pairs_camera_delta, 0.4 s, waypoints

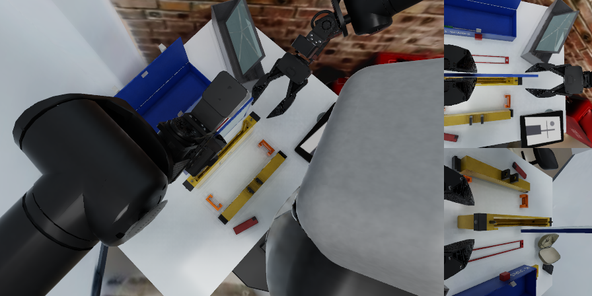R 109 -108 770, -57 70 44, -73 -67 13, 52. L -13 -26 573, 26 -16 95, 72 69 -8, 5. Camera 854, 0 -19 -98

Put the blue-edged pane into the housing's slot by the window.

R: position x=+0 y=+0 z=+0 rotation rx=+0.3 ry=+0.0 rz=+0.1 | L: position x=+5 y=-3 z=+12 rotation rx=-2.6 ry=+0.8 rz=-0.3 grip=-5
